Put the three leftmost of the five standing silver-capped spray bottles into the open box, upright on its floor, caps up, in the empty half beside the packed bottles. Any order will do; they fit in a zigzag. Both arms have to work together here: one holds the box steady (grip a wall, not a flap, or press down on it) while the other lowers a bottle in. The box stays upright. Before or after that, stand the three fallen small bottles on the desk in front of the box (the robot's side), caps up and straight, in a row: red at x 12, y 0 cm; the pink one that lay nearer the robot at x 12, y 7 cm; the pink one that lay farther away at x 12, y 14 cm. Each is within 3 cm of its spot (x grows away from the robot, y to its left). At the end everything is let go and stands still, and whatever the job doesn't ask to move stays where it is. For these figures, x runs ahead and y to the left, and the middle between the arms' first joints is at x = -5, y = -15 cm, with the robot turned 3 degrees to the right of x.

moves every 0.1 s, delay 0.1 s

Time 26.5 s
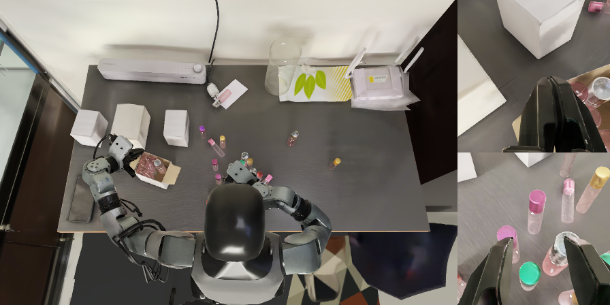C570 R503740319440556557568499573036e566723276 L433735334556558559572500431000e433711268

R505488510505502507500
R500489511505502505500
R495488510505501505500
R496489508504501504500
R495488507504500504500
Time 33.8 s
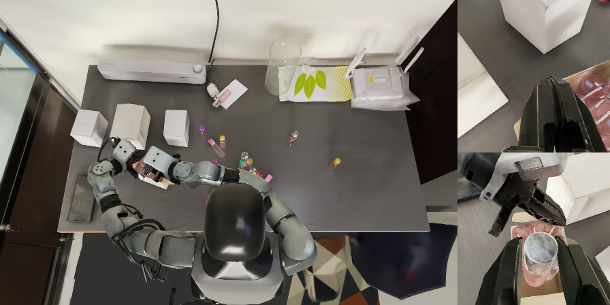C570 R443722320423553536542500591022e520700294 L433742336556556561572502431000e433711269

R495490500502499503490 L502509496497500500500
R495490500502499504490 L502509496497500500500
R495490499502499504490 L502509495497500499500
R494490499502499504490 L502509495496500499500
R494490499502500503490 L502509495496500499500
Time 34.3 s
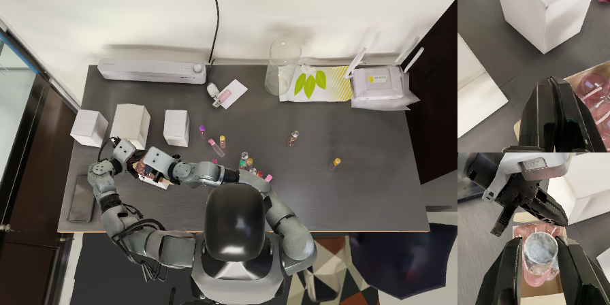C570 R443722320423553535542500591022e520700294 L433742336556556561572503431000e433711269

R495490500502500503490 L501509496496500499500
R495490501502500503490 L501509496497500500500
R495490499501499503490 L501509496497500500500
R495490499501499503490 L502509496497500500500
R495490499501499503490 L502509495496500500500
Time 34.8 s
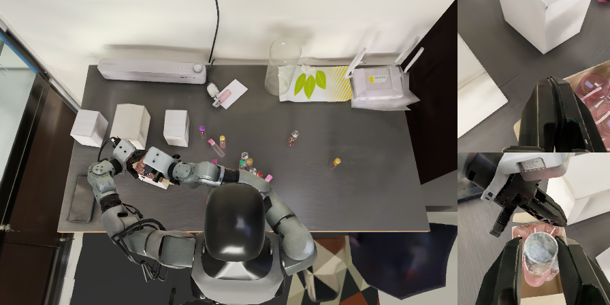C570 R443722320423553536542500591022e520700294 L433742336556556561572502431000e433711269

R494489499501499504490 L502509495496500500500
R494489500501500504490 L502509495496500499500
R494489499501500504490 L501509496496500499500
R495489500502500504490 L501509496497500499500
R495489500502499504490 L501509496497500500500
